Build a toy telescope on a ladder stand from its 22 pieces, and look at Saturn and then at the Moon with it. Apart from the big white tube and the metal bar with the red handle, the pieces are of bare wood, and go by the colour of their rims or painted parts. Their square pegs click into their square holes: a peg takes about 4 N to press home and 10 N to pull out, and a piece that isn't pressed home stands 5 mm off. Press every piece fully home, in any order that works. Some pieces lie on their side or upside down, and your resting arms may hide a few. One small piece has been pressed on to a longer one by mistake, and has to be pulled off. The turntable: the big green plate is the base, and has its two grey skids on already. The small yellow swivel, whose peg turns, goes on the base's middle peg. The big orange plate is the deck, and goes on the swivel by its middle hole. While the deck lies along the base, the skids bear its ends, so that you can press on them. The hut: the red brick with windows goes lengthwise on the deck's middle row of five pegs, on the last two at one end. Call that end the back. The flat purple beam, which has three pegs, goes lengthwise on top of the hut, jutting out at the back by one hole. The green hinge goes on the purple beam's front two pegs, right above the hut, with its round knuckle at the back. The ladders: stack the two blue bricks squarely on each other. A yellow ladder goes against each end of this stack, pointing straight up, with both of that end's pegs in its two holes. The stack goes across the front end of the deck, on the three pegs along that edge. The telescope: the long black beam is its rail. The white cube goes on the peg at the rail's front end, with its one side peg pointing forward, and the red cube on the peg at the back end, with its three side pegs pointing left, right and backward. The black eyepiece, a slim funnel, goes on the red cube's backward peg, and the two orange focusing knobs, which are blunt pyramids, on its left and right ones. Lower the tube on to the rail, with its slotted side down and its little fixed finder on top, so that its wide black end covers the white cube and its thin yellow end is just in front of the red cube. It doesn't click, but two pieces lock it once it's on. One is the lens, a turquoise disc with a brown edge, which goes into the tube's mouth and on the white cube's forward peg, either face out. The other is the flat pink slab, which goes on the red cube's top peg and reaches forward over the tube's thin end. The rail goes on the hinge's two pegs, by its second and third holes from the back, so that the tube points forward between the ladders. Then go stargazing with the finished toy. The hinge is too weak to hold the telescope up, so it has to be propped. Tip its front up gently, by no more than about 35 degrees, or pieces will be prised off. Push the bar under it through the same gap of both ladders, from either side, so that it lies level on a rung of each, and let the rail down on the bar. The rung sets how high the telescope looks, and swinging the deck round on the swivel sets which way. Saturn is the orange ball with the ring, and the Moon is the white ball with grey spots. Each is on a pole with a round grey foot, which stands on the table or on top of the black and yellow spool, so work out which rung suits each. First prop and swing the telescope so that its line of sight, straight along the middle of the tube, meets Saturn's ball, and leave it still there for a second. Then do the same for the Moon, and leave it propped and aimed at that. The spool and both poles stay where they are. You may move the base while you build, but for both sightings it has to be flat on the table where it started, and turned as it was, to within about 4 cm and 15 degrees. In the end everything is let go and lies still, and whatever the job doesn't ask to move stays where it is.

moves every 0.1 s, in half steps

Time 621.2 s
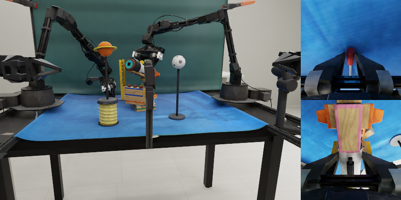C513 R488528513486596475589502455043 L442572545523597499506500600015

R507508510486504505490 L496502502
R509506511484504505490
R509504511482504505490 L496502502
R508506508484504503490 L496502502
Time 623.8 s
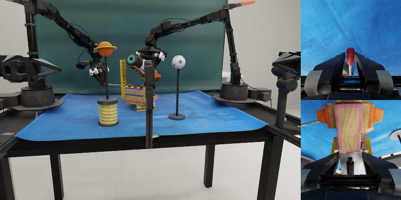C513 R489528515480591463589501454043 L428547539523597493525501597015

L414406453502526496490
L417412443502526496490
L444426435502524496490
L468438426500522496490
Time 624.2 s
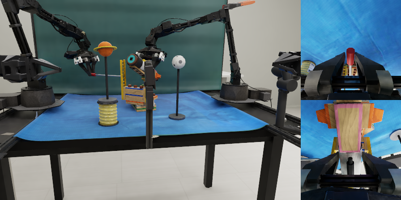C513 R489528516480591463589501454043 L416533528524597490540499592015

L487462453500514498490
L497480478500506498490
L500494496
L502494500
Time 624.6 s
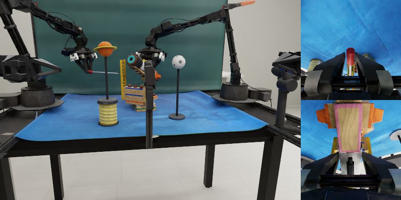C513 R489528516480591463589501454043 L415530524524597489544499590015

L502494502
L502494502
L502496502
L502496502
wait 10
L506500500
L512500497
L516502495502502500490
L518502493
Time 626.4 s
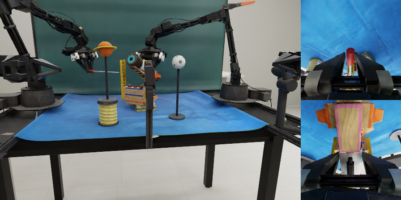C513 R489528516480591463589501454043 L417530523524596490545498590015

L518502493
L518502493
L519502491
L517504491
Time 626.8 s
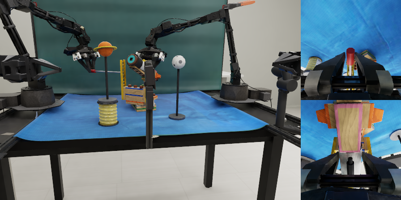C513 R489528516480591463589501454043 L420529522525596490545497589015

L516504493
L516504493
L510506495
L506506498
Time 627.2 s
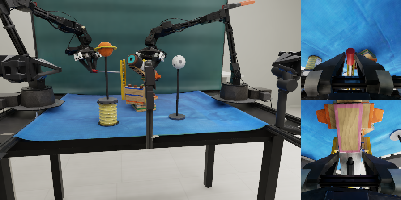C513 R489528516480591463589501454043 L422529521525596490545497589015

L504506500
L502504500
L502506500
L502506500
L502504498
hold
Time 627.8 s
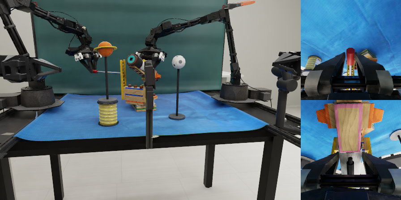C513 R489528516480591463589501454043 L422530521524596490545498589015

hold
hold
hold
L504500498
L510500495
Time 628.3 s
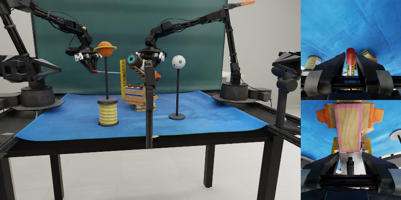C513 R489528516480591463589501454043 L422530521524597490545498589015

L514500493
L516500493502498500490
L525498489
L531498486
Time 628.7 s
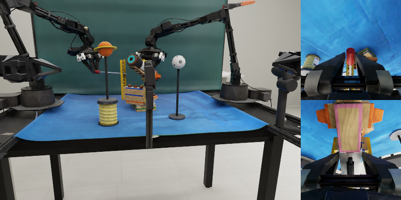C513 R489528516480591463589501454043 L426530519524597491543498590015

L535498482
L537498482
L537498482
L537496482
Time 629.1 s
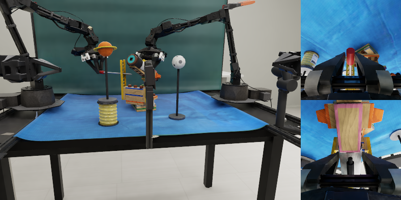C513 R489528516480591463589501454043 L432530515524597491544498590015

L535498482
L537498484
L537498482
L537496482
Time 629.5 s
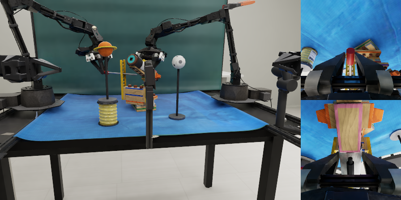C513 R489528516480591463589501454043 L439530512524597491544498590015

L525496489
L521496491
L521496491
L523498489
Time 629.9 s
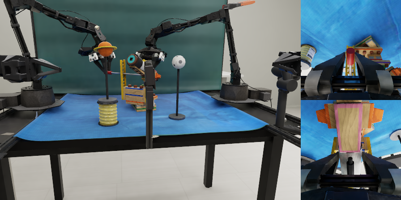C513 R489528516480591463589501454043 L443530510523597491544498590015

L514496493
L512496495
L512498495
L512498495
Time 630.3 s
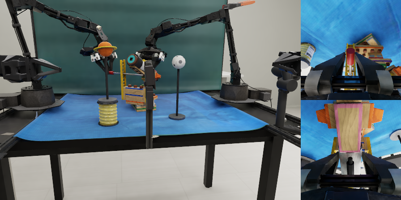C513 R489528516480591463589501454043 L445530509523597491544498590015

L512498493
L512496495
L512496495
L508496496
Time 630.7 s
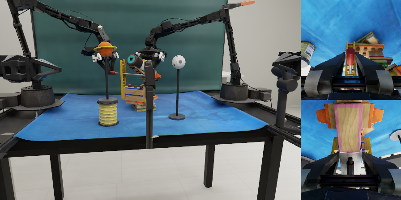C513 R489528516480591463589501454043 L447530508523597491544498590015

hold
hold
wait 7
L500498502498502498490
hold
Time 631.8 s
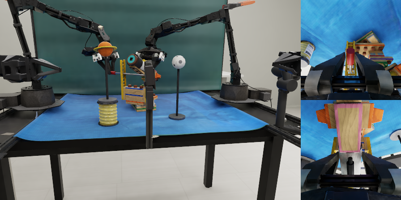C513 R489528516480591463589501454043 L447530508524597490544498590015

hold
L498498504
L500498506
L498500504
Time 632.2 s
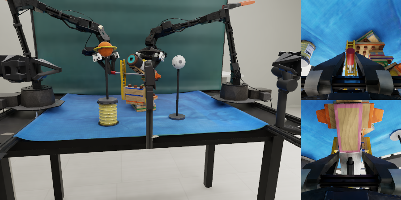C513 R489528516480591463589501454043 L448530508524596490545498589015

hold
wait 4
L504500498500502500490
L506502498
L512500495
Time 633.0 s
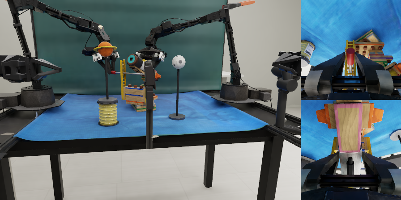C513 R489528516480591463589501454043 L448529508525596490545498589015

L516500493
L519504489
L519504487
L519504485
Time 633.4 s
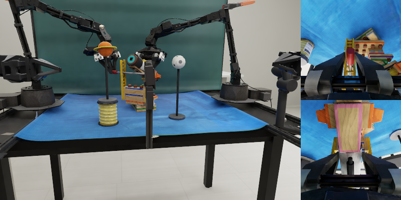C513 R489528516480591463589501454043 L450529507525596490545498589015

L521504487
L521504487
L521506487
L521506487
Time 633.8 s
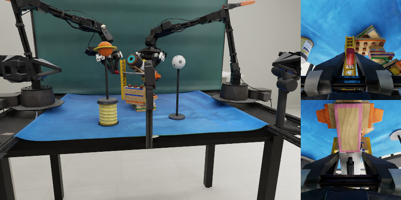C513 R489528516480591463589501454043 L452529506525596490545498589015

L521506485
L517504491
L510508493
L506510494
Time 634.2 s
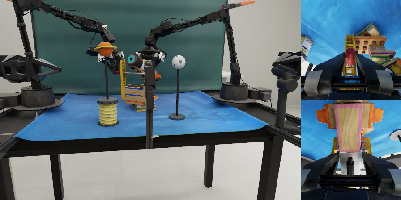C513 R489528516480591463589501454043 L454529505525596490545498589015

L504508494
L502508494
L502508494
L502508492
L502508492
L502506494
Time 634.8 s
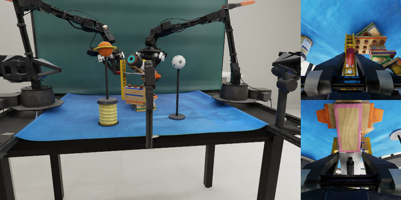C513 R489528516480591463589501454043 L455530505525596490545498589015

L500504496
hold
hold
hold
L500500500498500500520
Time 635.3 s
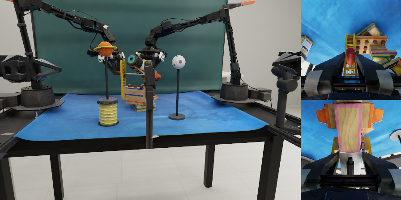C513 R489528516480591463589501454043 L455530504525596490545498589016

L500500502498500500520
L500500502500500500515
L500500502
hold
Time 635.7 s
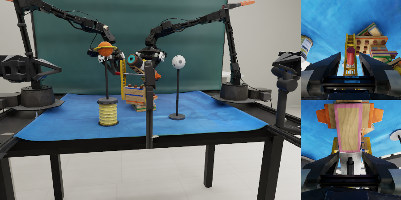C513 R489528516480591463589501454043 L455530504525596490545498589033

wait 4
R500504500
R500510500502502498490
R500510498506500496490
R502512496510500495490
R498512494512498493490
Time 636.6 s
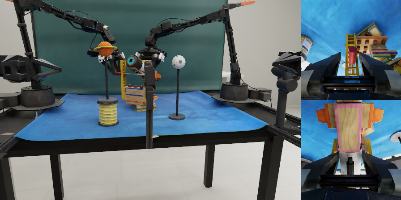C513 R489529516481592466588501453043 L455530504525596490545498589033

R496508494512498495490
R498508496508498496490
R500504496
R500504498
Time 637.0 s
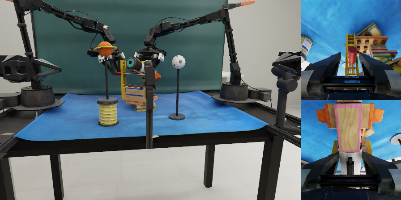C513 R489529515483594470588501453043 L455530504525596490545498589033

R498504496
R500506498
hold
R500504496
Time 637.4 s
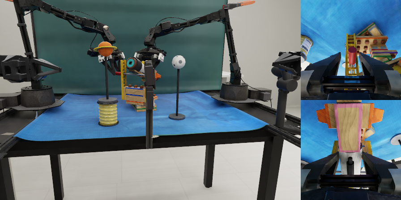C513 R489530515483594471589502454043 L455530504525596490545498589033

hold
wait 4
R500500498500500500514
R500500498500500500514
R500502500500500498510
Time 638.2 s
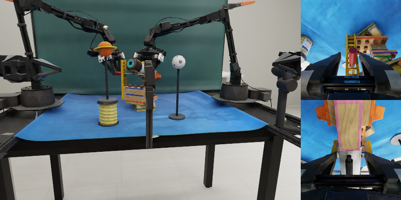C513 R489529515483594471589502454055 L455530504525596490545498589033

R502504504
R502502506
R502504504
R502504504
R502502504
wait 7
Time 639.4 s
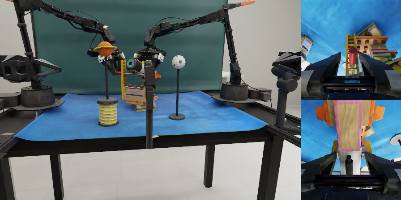C513 R489530515484594471589501454055 L455530504525596490545498589033

hold
hold
hold
hold
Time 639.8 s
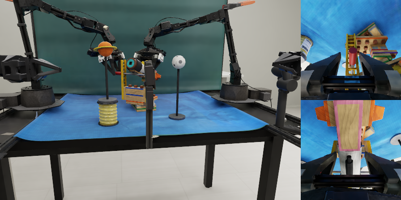C513 R489530515484594471589501454055 L455530504525596490545498589033

hold
hold
hold
hold
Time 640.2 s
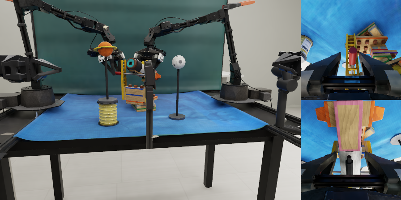C513 R489530515484594471589501454055 L455530504525596490545498589033

hold
hold
hold
hold
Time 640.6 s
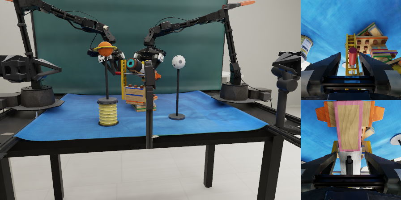C513 R489530515484594471589501454055 L455530504525596490545498589033

R500500498500500500475
R500498498500500502475
R500498500500500500486
R500498498500500500489
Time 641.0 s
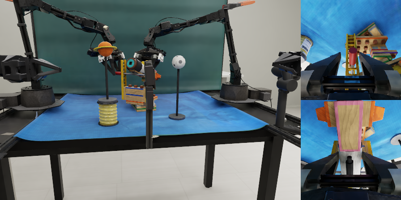C513 R489530515483594471589501454043 L455530504525596490545498589033

R500500498498500500489
R502500500500500500489
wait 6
R502498500496498502490
R502498500492498504490
R502498502488500507490
R504496504486500507490
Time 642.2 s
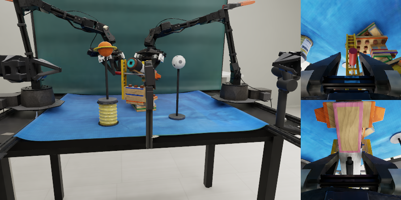C513 R489530515482592466589501455043 L455530504525596490545498589033

R502494504486502507490
R502492504488502507490
R502492504492502506490
R500492504
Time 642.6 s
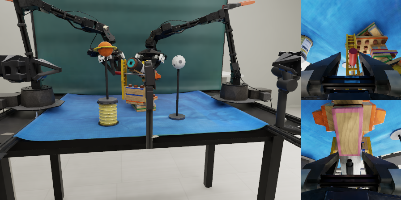C513 R489530515479589460589500454043 L455530504525596490545498589033

R502492504
R500492504
R502492504
R500494504
